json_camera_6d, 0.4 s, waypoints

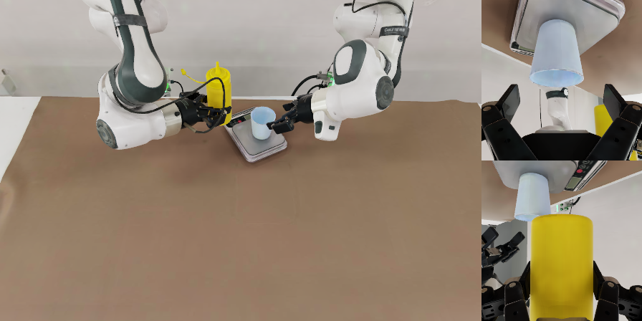R -56 -160 962, 69 -30 66, -68 -60 43, 64. L 104 -128 1007, -61 6 79, -58 65 -49, 88. Camera 882, 1 -59 -81
{"right": {"position": [-0.056, -0.160, 0.962], "rotation": [-0.265, 0.746, 0.611, -0.677, -0.595, 0.432], "gripper": 0.064}, "left": {"position": [0.104, -0.128, 1.007], "rotation": [0.544, 0.754, 0.368, -0.575, 0.655, -0.490], "gripper": 0.088}}

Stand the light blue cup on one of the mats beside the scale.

{"right": {"position": [-0.064, -0.159, 0.962], "rotation": [-0.262, 0.751, 0.606, -0.703, -0.579, 0.413], "gripper": 0.024}, "left": {"position": [0.100, -0.125, 1.010], "rotation": [0.542, 0.751, 0.378, -0.569, 0.659, -0.493], "gripper": 0.087}}
